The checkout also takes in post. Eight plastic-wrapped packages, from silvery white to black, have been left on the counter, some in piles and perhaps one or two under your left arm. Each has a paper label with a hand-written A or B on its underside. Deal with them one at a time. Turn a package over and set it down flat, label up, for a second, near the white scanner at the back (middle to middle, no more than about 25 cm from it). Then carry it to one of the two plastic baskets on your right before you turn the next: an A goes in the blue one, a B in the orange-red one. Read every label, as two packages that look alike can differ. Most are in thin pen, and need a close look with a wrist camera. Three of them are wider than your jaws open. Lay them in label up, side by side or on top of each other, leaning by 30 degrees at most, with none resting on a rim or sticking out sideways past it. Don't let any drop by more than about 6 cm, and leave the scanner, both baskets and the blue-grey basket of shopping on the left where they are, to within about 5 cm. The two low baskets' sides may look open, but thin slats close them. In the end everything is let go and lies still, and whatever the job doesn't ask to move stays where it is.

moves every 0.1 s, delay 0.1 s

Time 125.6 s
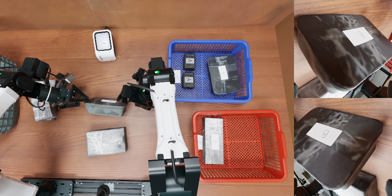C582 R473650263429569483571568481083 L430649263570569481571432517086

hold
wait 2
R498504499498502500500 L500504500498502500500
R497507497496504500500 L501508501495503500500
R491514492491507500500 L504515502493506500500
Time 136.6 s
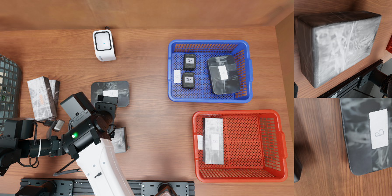C582 R459644253496597525512476596096 L427649221572570497569430521086

R505507498503493493500 L500503497
R503505498501496496500 L500503498
R502505497500497497500
R501505497500498498500
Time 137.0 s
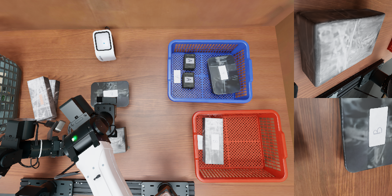C582 R460645253500596529505471596096 L427649221571570496569431523086

R501505496499498498500
R500505497
R500503498
R500503498
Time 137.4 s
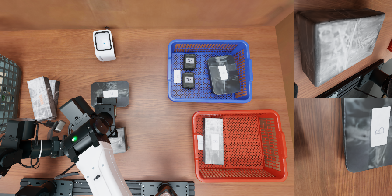C582 R461645253501596528503472596096 L427649221571570495569431523086

R500502499
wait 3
R499503501
R497504503500499500500
R494507507500498500500
R491510511500497500500
R489514513499497499500
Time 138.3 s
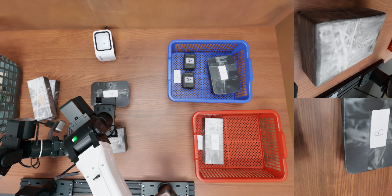C582 R460646253500596529501471596096 L427650220571570495569432523086

R487516516498496499500
R485514519499496500500
R484511521500496501500
R486514520500497501500
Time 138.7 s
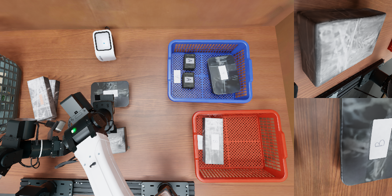C582 R457650256501596528497472596096 L427650220571570495569432523086

R488518520500497501500
R491523517
R493526516
R497525513
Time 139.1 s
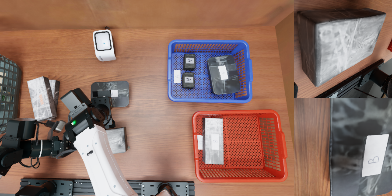C582 R454655261500595530493470595096 L427650220571570495569432523086

R501524510
R504520506497501500500
R505518503496502499500
R506516502496502499460
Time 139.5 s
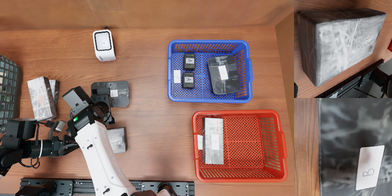C582 R452658264498595532493468595096 L427650220571570495569432523086

R505515502496502499460
R505513502497502500460
R505513502497502500460
R504511501497501500460
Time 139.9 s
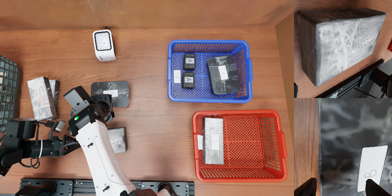C582 R453660264499595531493469595036 L427650220571570495569432523086

R502508499497500500474
R499503499498500501491
hold
hold
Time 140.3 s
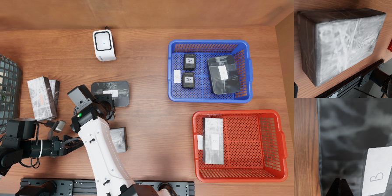C582 R454662264499596528494472596000 L427650220571570495569432523086

hold
hold
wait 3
R500494501 L500500502501501500500
R500489501 L500500503502501500500
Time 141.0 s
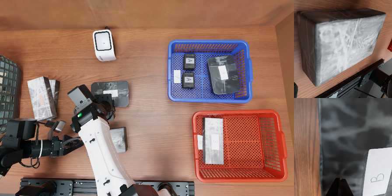C582 R454662264499596528494472596000 L427650220571570495569432523086

R500480502501502503540 L500501510507501500500
R498472506502503506540 L500501516511501501500
R501473507501509515540 L500503523516502502500
R503473509501514523540 L499505528520503503500
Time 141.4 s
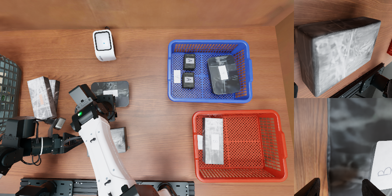C582 R455662262501597524494476597039 L427650224572570500569430518086

R508476508500521532533 L499507534524503504500
R512481501496525538513 L499508537526503505500
R512486497493528542500 L498509538527503506500
R511488495491528545500 L498509538527503506500
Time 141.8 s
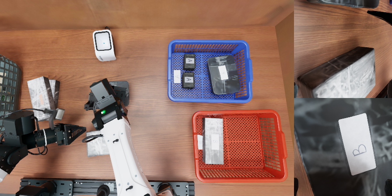C582 R461659268476593529524477594081 L428651239571567522569428493086

R509487493490528546500 L498510538527503507500
R509486493489528547500 L498510538527503507500
R508485493488528548500 L497511538526503507500
R509485492487527548500 L497511537526503507500
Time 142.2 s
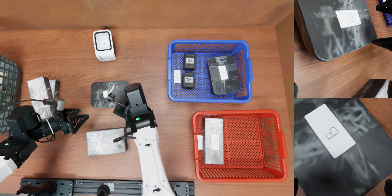C582 R468660270448575540558497581081 L429652254570557542571437467086

R508488491486524544500 L497513530522502506500
R507491490486521540500 L497514525518502506500
R502499491487514530500 L497520515511501505500
R501512490487509522500 L497524510507500504500
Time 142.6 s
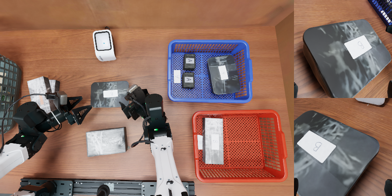C582 R473658271433550554572527564081 L430656265570546554571450450086

R498520491489505513500 L497524504503500503500
R499520492491503508500 L497521501
R498510494495501504500 L497512501
R498503496497501503500 L497505501
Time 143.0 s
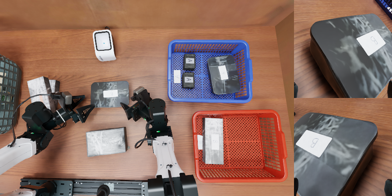C582 R473663269430545555571541557081 L430663266570545555572453448086

R499499497 L497502501
R499499497 L497501502
R499500497 L497501502
R499500497 L497501502
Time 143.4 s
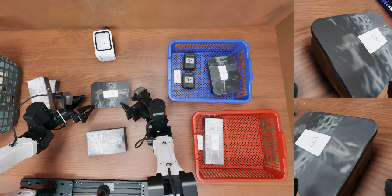C582 R473664269429545555571543556081 L430663266570546555572454448086

R499499498 L497501502
R499499498 L498501502
L498500501
hold
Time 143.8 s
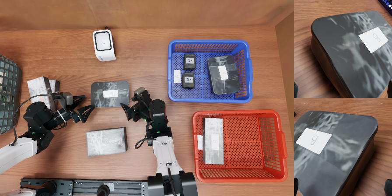C582 R473664268429545554570544555081 L430663266569546555572455447086

R499498500
R499498500
R499498501
R499498501
R499498500
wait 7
R500498501
hold
hold
R499499501 L503499501
R498499502 L506500501
R493499502500499500500 L512500502
R488499502 L519500501500498500500
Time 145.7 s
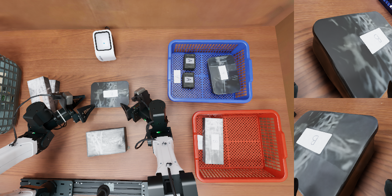C582 R473664268429545554570544555081 L430663267569545556572456447086

R480498501 L525501500
R476497501 L526502500497498499500
R476497502 L524503500496497499500
R478497503 L523501501497497499500
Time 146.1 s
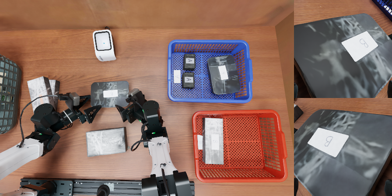C582 R468663267427544552568545558081 L437662266569545557572457445086

R481497503 L520499502498498499500
R480496500 L522498500498501498500
R482495498500497502500 L521496498498504497500
R483494497500495502500 L520495498498505496500
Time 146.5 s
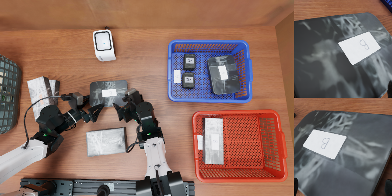C582 R465664268432547557573543553081 L439664267563548561578459452086

R483494496500494503500 L520495497499506495500
R483494496500494503500 L520494497499507495500
R483494496500494503500 L520495497499507496500
R483494496500494503500 L520495497499507496500
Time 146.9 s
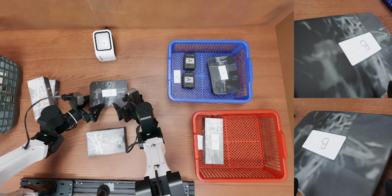C582 R465664269433547557574542552081 L439664267562548562578459453086

R484494496500494503500 L519495496499507496500
R484494495500494503500 L519495495499507496500
R484494495501494503500 L519495495499508496500
R484490495500494503500 L519491495499508496500
